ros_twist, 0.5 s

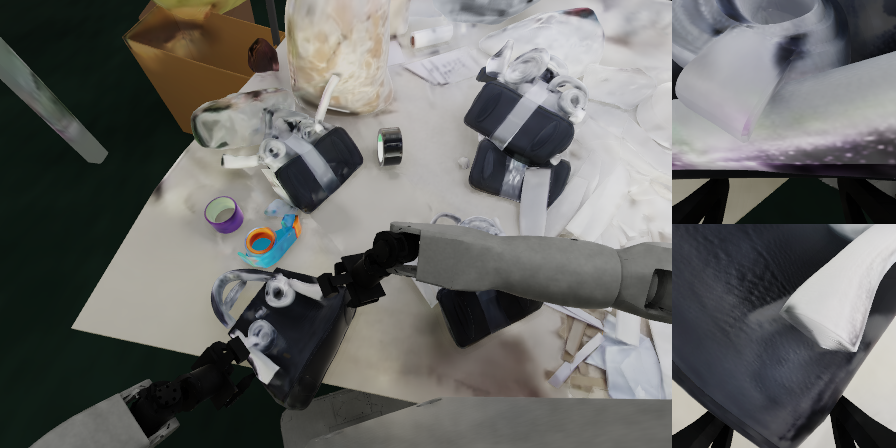R 368 -32 100, -3 46 -89, 99 11 2, 57. L 291 220 54, 26 -53 -81, -91 -42 -1, 67. Base. Head -15 63. Camera 175 42 840, 44 -12 -89, -27 -96 0

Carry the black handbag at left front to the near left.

right_twist: {linear: {x: 0.000, y: -0.060, z: 0.038}, angular: {x: 0.04, y: 0.03, z: 0.03}}
right_gripper: {position: 0.056}
left_twist: {linear: {x: -0.028, y: 0.052, z: 0.030}, angular: {x: -0.04, y: 0.00, z: -0.01}}
left_gripper: {position: 0.068}
cmd_vel: {linear: {x: 0.000, y: 0.000}, angular: {z: 0.000}}
head: {pan: 0.00, tilt: 0.00}
